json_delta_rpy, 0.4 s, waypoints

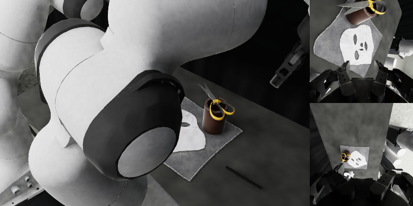R 400 -314 467, 0 31 -95, -100 0 0, 85. L 525 120 165, -43 -43 -79, -68 -42 60, 60. Camera -252 -496 941, 56 48 -68, 65 -76 0

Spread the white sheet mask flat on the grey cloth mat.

{"right": {"position": {"x": -0.3, "y": -0.1, "z": -0.1}}, "left": {"position": {"x": -3.0, "y": 2.3, "z": 4.5}, "rotation": {"roll": 1.0, "pitch": -0.5, "yaw": 0.2}}}
